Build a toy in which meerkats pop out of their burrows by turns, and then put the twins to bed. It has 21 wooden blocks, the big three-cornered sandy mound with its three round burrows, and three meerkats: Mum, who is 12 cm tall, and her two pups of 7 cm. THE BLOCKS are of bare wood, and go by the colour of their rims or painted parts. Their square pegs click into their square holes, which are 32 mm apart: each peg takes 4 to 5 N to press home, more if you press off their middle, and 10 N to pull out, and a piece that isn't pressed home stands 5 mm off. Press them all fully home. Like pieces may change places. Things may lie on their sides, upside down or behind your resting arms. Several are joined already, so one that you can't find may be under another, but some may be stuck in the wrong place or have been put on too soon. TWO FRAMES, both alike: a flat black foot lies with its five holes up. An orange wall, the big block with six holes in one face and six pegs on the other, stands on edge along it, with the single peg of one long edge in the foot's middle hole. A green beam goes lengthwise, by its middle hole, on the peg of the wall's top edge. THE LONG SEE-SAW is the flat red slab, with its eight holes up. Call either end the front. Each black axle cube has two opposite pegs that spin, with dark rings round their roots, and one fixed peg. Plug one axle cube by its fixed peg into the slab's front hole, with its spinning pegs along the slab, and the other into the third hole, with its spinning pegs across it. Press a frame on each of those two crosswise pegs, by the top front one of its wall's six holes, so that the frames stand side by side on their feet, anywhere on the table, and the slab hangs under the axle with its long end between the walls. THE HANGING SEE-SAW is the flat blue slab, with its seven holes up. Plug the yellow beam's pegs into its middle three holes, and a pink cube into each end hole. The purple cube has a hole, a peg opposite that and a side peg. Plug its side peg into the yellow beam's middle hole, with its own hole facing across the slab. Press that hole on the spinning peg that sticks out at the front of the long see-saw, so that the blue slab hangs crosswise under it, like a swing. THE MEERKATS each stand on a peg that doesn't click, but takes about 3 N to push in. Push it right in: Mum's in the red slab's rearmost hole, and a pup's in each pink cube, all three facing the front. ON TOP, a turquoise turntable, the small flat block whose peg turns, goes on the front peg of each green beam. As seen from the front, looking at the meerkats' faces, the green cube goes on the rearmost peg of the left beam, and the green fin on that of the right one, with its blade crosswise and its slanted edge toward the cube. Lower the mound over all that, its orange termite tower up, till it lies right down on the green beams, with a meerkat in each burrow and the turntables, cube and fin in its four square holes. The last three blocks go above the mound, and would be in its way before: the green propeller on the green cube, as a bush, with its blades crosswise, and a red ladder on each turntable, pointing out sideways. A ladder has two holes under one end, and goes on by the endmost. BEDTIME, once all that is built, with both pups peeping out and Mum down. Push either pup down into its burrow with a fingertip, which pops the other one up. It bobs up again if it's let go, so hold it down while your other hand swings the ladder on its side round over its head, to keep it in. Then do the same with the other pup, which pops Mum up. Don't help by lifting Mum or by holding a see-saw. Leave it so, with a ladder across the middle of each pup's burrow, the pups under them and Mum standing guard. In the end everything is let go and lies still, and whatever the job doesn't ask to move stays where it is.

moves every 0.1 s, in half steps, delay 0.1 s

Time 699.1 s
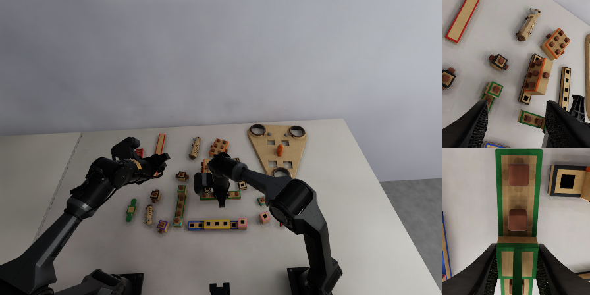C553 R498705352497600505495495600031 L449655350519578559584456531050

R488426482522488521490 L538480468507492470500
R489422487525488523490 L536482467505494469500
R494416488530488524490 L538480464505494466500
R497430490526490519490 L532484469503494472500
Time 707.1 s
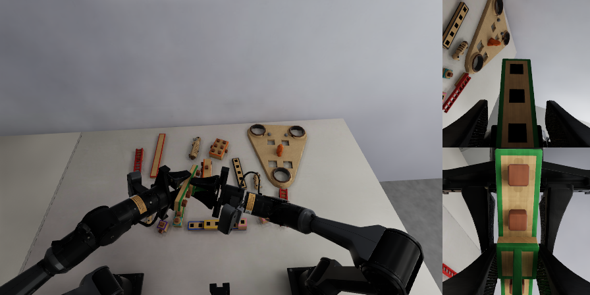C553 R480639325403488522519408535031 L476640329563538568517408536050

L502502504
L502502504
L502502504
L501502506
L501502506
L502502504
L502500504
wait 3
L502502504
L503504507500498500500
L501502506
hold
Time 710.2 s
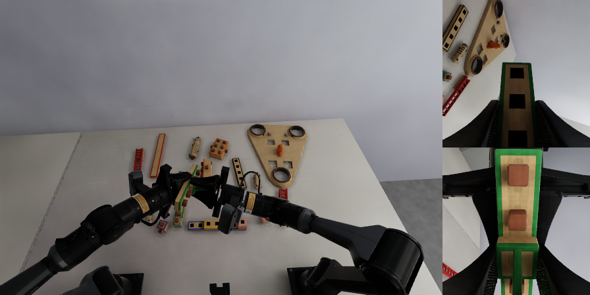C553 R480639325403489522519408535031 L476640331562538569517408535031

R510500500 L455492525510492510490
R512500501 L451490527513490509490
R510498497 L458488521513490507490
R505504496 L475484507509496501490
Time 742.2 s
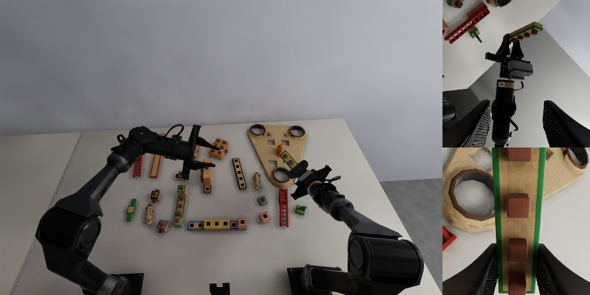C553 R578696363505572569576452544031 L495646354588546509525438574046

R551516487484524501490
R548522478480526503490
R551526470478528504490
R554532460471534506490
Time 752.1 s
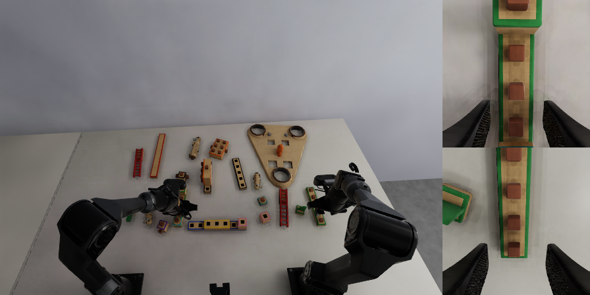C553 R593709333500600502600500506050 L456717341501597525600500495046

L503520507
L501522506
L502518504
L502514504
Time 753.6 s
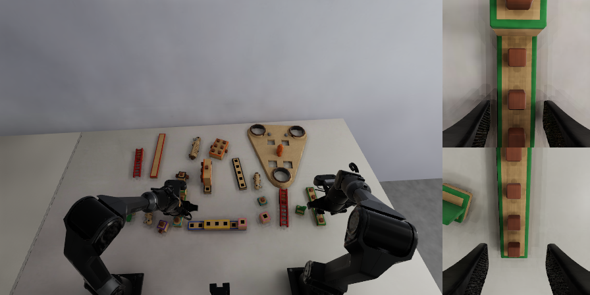C553 R593709333500600502600500506050 L456721342501597525600500495046

hold
hold
hold
L500502500500500500460
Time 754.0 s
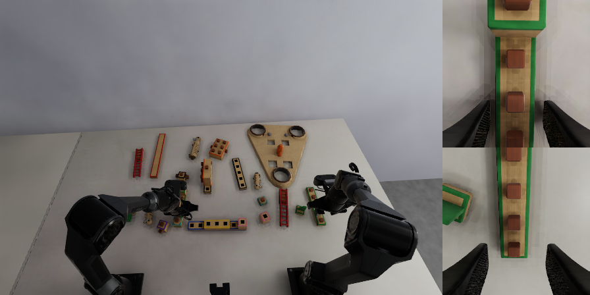C553 R593709333500600502600500506050 L456721343501597526600500495046

L500502500500500500460
L500502500500500500470
L500502500500500500471
L500500500500500500471
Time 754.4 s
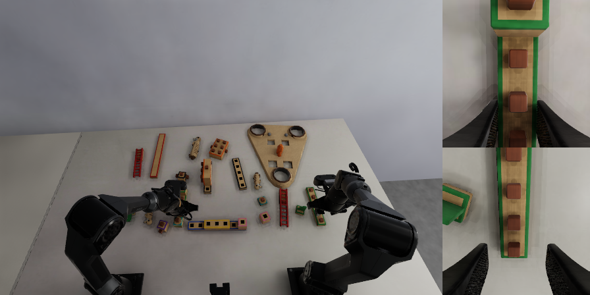C553 R593709333500600502600500506050 L456721343502597526600500495031

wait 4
R494492518507500497500 L500492500
R490482535513498495500 L498482499
R482470556522498494500 L500458503
R477462570527496493500 L503436510
R483468562525498493500 L506438512
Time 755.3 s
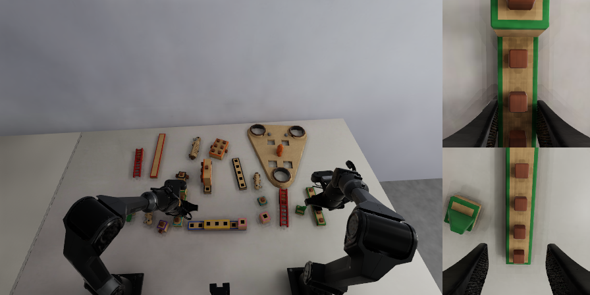C553 R590706338502600507600497509050 L456719343501597525600500495031

R478476565527498493500 L519438528504498498490
R470482572532498493500 L530436544505498496490
R470484577533496495500 L533436551505498496490
R464490578534494497500 L538436554
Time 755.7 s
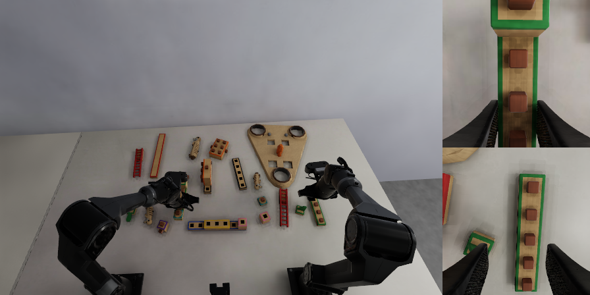C553 R586703346504598519599494509050 L457712346500597526600501496031

R457498577534494497500 L539440555503498500490
R453504572533494499500 L539446552
R446512565530494502500 L540448554501498498490
R440516560528492505500 L543446553
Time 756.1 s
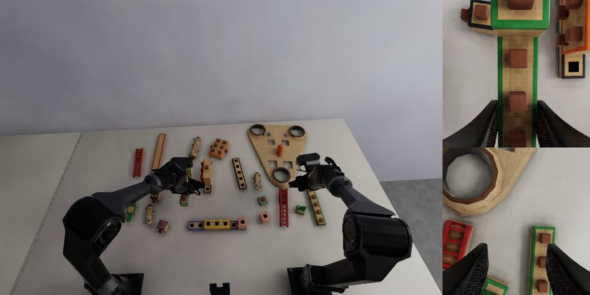C553 R579702360504592540599491512050 L464702357501596529600500498031

R436516558530492507500 L544446552501498498490
R430516553529490508500 L546450553
R425514547529488511500 L549454552501500496490
R425512542528488513500 L548458547
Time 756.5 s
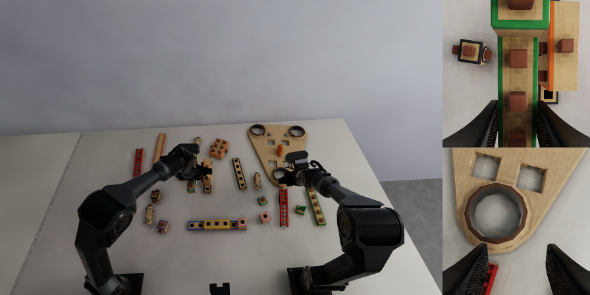C553 R568703369499584554599492515050 L471695368501595530600500499031

R421508534527488514500 L549468545
R415506530526488519500 L550478543500500497490
R418504525523490519500 L546484538
R416502518522488521500 L534500522496500499490
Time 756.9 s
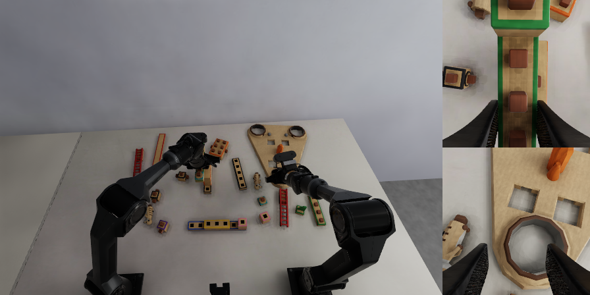C553 R555704374489575565598497521050 L478692377502595531600498500031

R410500512522486524500 L520512507492500501490
R414500507521486522500 L511518498492502501490
R413498501518484523500 L510508497
R410496495517482524500 L510496497
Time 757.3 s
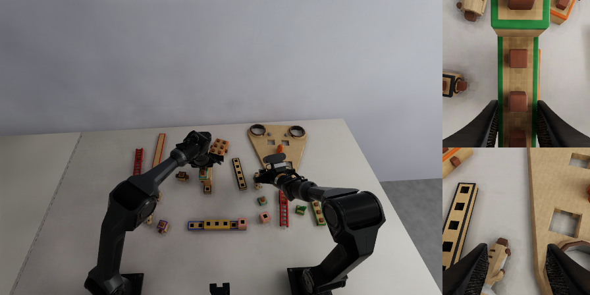C553 R542704377476565572596506527050 L480696379500596527600500500031

R415496491517484524500 L508486499
R414494483516484526500 L508484499
R413492477515482528500 L508484499
R422492478511484525500 L507484497
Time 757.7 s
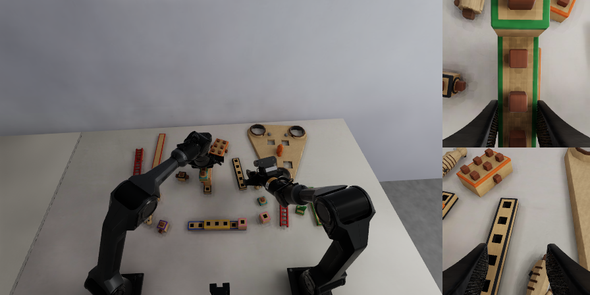C553 R530703376464556574593514535050 L480697379500596527600500500031

R421488473510482527500 L507484497
R418488466511482530500 L507484497
R427490465507482527500 L508484496
R434488462506484526500 L508486496
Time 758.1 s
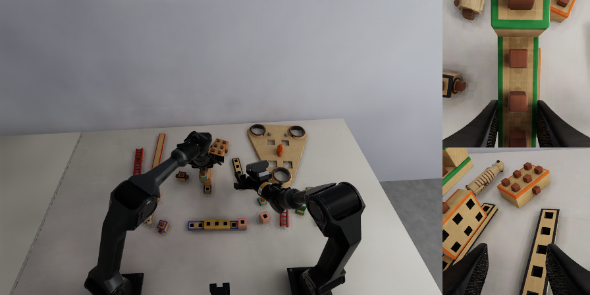C553 R516701372449544574586525545050 L480696379500596527600500500031

R444488465505484523500 L508486496
R450492467505486521500 L507486497
R458494470503488517500 L507484497
R469496475502490514500 L507484497
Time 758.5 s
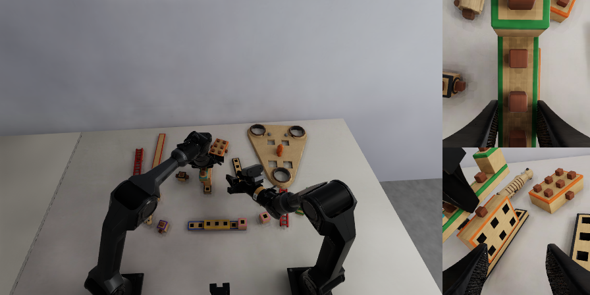C553 R508698368439535571579533551050 L480696379500596527600500500031

R475498477501492513500 L508486496
R478500479500492510500 L508486496
R478500479500492510500 L507486497
R480500480500492510500 L507486497
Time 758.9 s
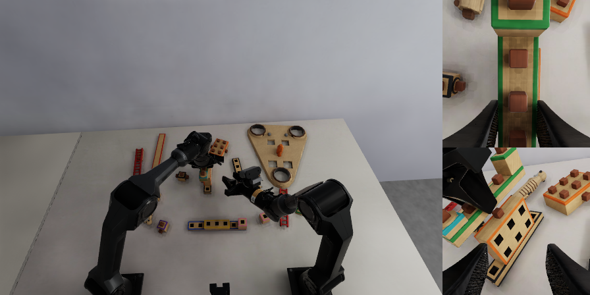C553 R504697365435531569576537554050 L480696379500596527600500500031

R481500479500492510500 L507484497
R479500478500492507500 L508484496
R484500481500494507500 L508484496
R489502485499494504500 L507484497
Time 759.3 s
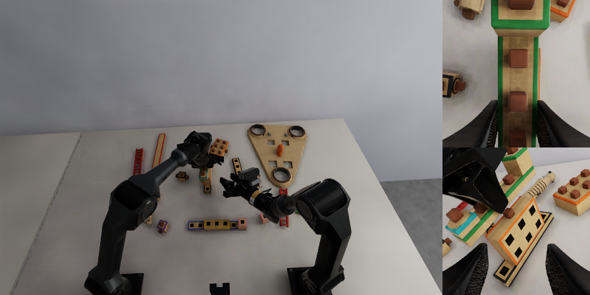C553 R502697364433529568573540555050 L480696379500596527600500500031

R493504490 L507486497
R494504491 L507484497
R496504492 L508484496
R496504492 L508486496
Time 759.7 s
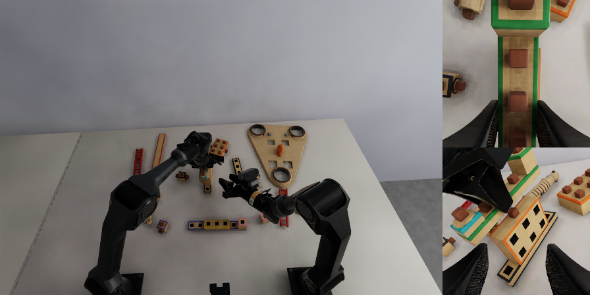C553 R501696363431528567572540556050 L480696379500596527600500500031

R496504492 L507486497
R496504492 L507484497
R496504492 L507486497
R497504493 L508486496
R499504494 L508484496
R500502497 L507484497
L507484497
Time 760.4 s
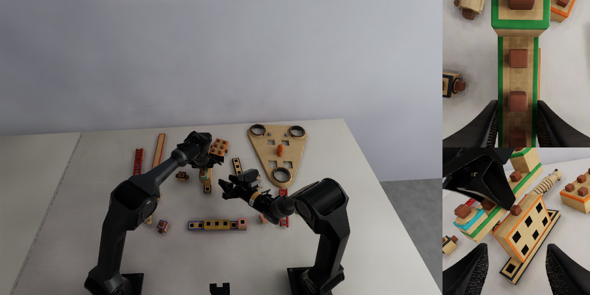C553 R501697362431528566571541557050 L480696379500596527600500500031

L507486497
L508484496
L511490495
L512496494498500499490
L513500492
L514502491
L513498492
L512494494
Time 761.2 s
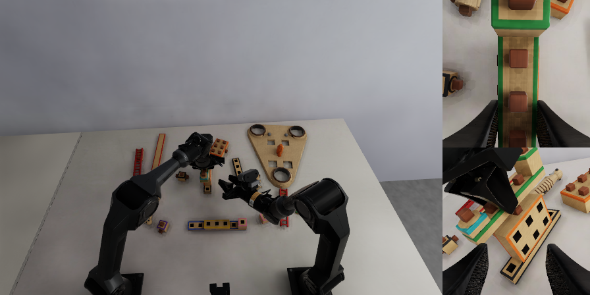C553 R501697362430528566571541557050 L481698378499597526600501500031

L510492497
L510492497
L508492496
L510492497
L510492497
L510490497
L510490497
L510492497
L510490497
L510490497
L510490497
L510492497
L512492497
L510492497
L510492497
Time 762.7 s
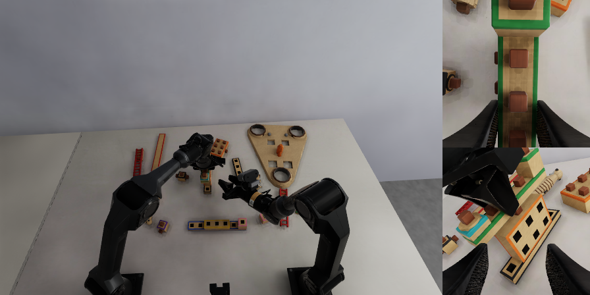C553 R501697362430528566571541557050 L482698378499597525600501500031

L508492499
L508492499
L507492497
L506492499
L506492499
L506492499
L506492499
L506492499
L506494499
L506494499
L504494501
L504494501
L502494501
L503494502
L503494502
L502494501
L502494501
L502494501
L503496502
L503500502501498498490
L503502502
L503504502
L505508504
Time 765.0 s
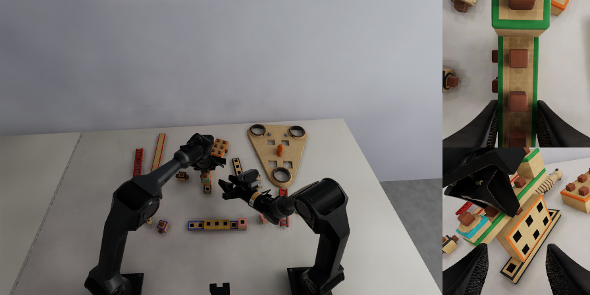C553 R501697362430528566571541557050 L482698377500597525600500501031

L505510504
L503510502
L502508501
L502506501
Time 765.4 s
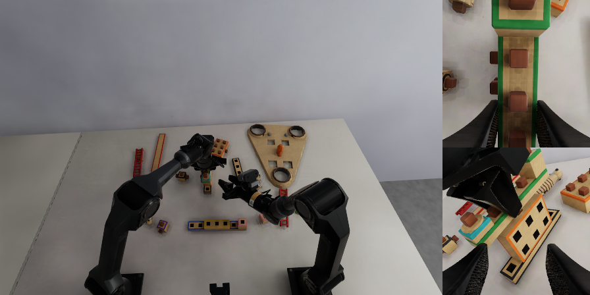C553 R501697362430528566571541557050 L483699378500597526600500501031

L502506501
L502506501
L502506501
L502506501
L502506501
L500506500
L500506500
L500506500
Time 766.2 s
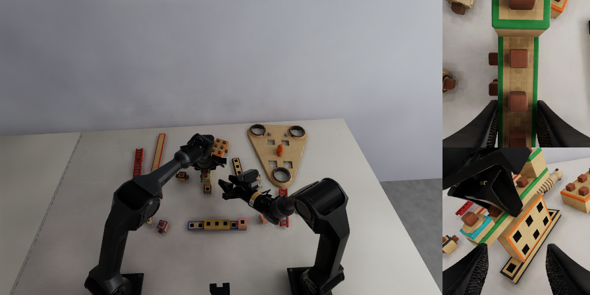C553 R501697362430528566571541557050 L483699378500596526600499501031

L500506500
L500506500
L494510495496500502490
L487512491494498505490
L487512491494498505490
L484512491493498507490
L481514489493498507490
L481514489493498507490
L483514490493498507490
L482514487493500507490
L482514487493500507490
L490514490495500504490
L494514491495500504490
L499514492496500502490
L499514492
L495514494
L495514494
L495514494
L495514494
L495514494
L495514494
L495514494
L495514494
L495514494
L495514494
L495512494
L496512495
L496512495
L496512495
L495512494
L489512492494498505490
L481514492491498509490
L478514489491498509490
L475516490491498509490
L480516490493498510490
L480516490493498510490
L478516489493498507490
L478516489493498507490
L486512502498500506490
L495506514503502502490
L508508503500502497490
L518510496496502495490
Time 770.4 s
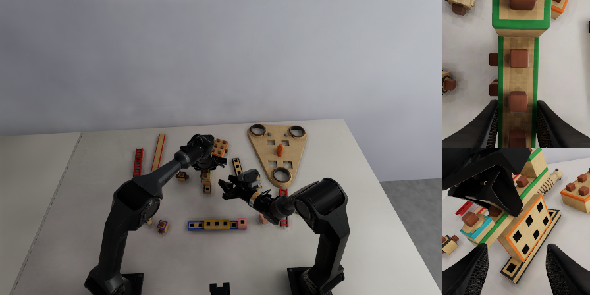C553 R501697362430528566571541557050 L483699378500596527600500501031

L519510494496500495490
L509512487494500498490
L503516482492500501490
L499518477489500502490
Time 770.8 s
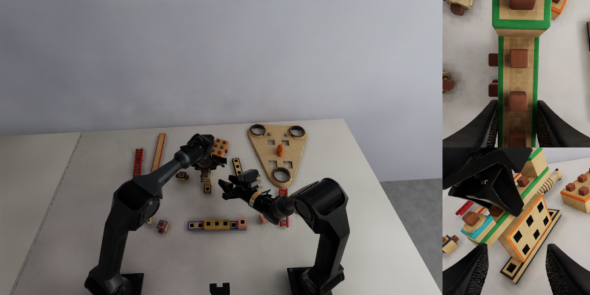C553 R501697362430528566571541557050 L483699378501596527600499501031

L497520473488500503490
L495518479490500503490
L493516485492500504490
L494516491495500504490
L495516494495500504490
L496516492495500504490
L494516491495500504490
L494516491495500504490
L496516492495500504490
L496516492495500504490
L494516491495500504490
L494516491495500504490
L496516492495500504490
L496516492495500504490
L494516491495500504490
L494514491495500504490
L496514492495500504490
L496516492495500504490
L493514490495500504490
L492512487495500504490
L491512486495500504490
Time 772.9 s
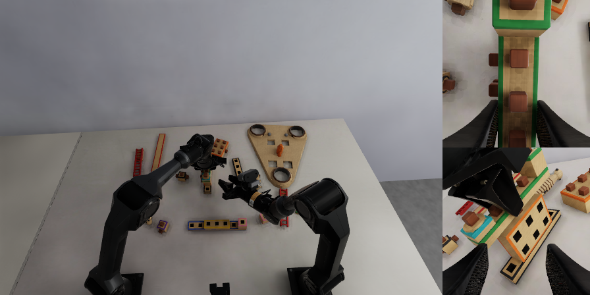C553 R501697362430528566571541557050 L483699378501596527600499501031

L492512484494500505490
L492512484494500505490
L492512484492500504490
L493512485492500504490
L495512487494500505490
L494514488494500505490
L495514489492500504490
L495514489492498504490
L495516489494500505490
L496514492494500505490
L496514492494500505490
L495516489492500504490
